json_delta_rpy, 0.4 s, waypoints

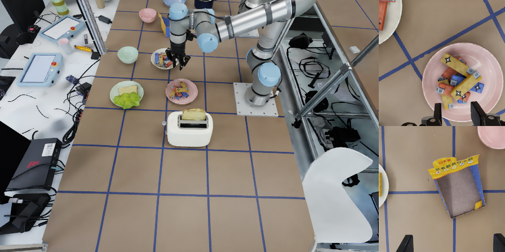R 534 -227 326, 5 3 -100, 0 -100 -3, 87. L 489 319 202, 0 1 -100, -89 45 0, 37. Camera 456 1138 999, -4 -49 -87, -100 -1 5

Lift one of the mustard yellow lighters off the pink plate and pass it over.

{"left": {"position": {"x": 7.6, "y": 22.9, "z": -48.0}, "rotation": {"roll": -0.3, "pitch": 0.1, "yaw": -34.5}}}
